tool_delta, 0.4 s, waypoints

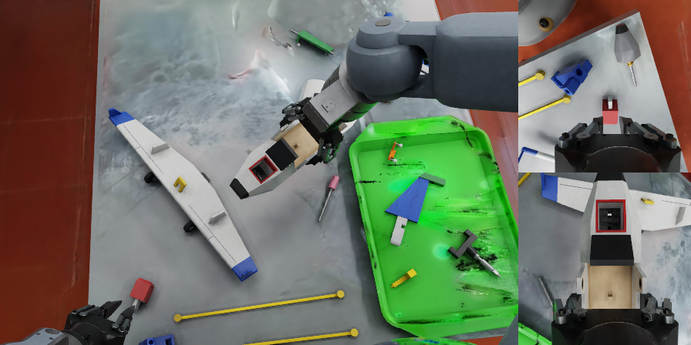R 65 774 396, -32 95 6, -63 -26 73, 72. L -225 827 121, 16 87 48, -95 -1 32, 23. Camera 900, 0 91 41, 100 0 0

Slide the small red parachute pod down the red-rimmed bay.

R500500500500500500459 L519500551501502499499
